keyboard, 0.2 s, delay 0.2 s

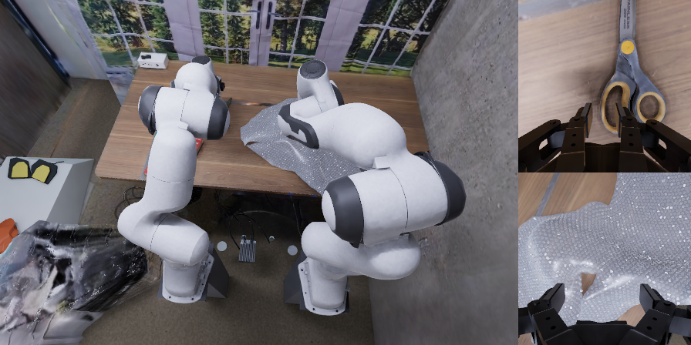R 204 848 663, 17 96 21, 37 14 -92, 80. L -204 1057 855, 1 100 0, 95 -1 -30, 27. Camera 1095, 1 88 47, 100 -1 0

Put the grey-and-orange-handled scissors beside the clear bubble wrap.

L> r27 s4 z52
